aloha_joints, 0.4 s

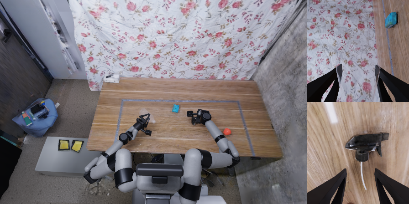R joints -25 57 -29 -105 -28 32 -74, 497 -325 77, 13 -3 -99, 98 -16 13, 48. L joints 6 54 -23 -126 -58 -8 7, 462 71 174, 74 -67 -1, 1 3 -100, 55. Camera -148 17 1298, 55 2 -83, 3 -100 0
[0.104, 0.939, -0.393, -2.205, -1.017, -0.138, 0.121, 0.61, -0.435, 1.002, -0.498, -1.830, -0.492, 0.561, -1.293, 0.53]

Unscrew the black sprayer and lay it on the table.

[0.123, 0.914, -0.375, -2.219, -1.957, -0.005, 0.172, 0.15, -0.436, 1.010, -0.492, -1.838, -0.480, 0.566, -1.287, 0.54]
